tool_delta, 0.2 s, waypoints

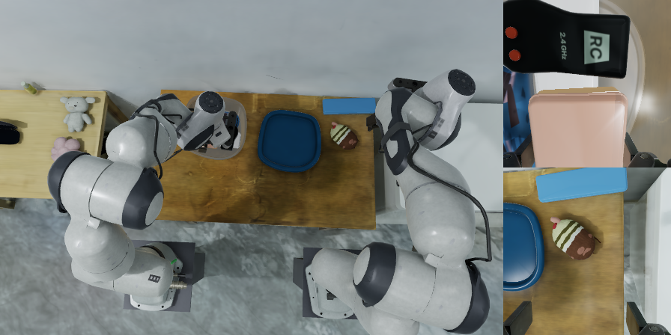R 408 1106 353, -14 99 0, 99 14 -7, 88. L -167 1315 392, -17 99 -1, -13 -3 -99, 77. Camera 1358, 0 98 21, 100 0 0

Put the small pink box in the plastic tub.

R500500500500500499501 L501497502504499500460
